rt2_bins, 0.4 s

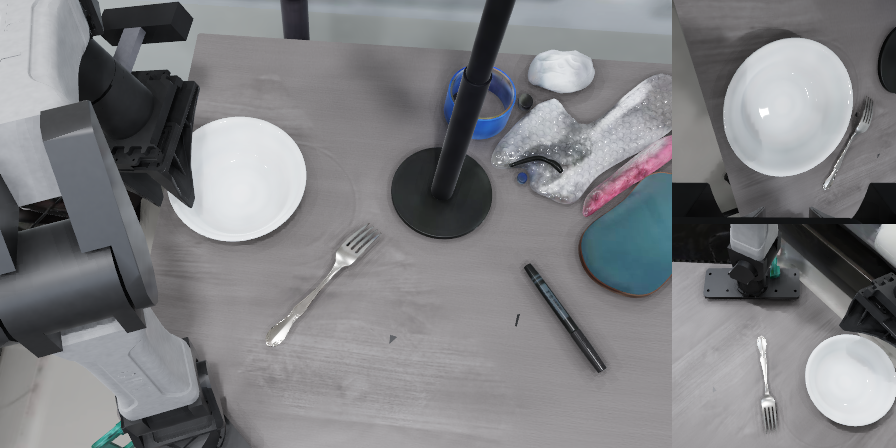R 127 175 112, 27 -28 -92, 52 -76 39, 37. Camera 35 -182 791, 27 30 -92, 75 -66 0

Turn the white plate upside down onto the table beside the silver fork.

0 123 159 113 101 127 150 107
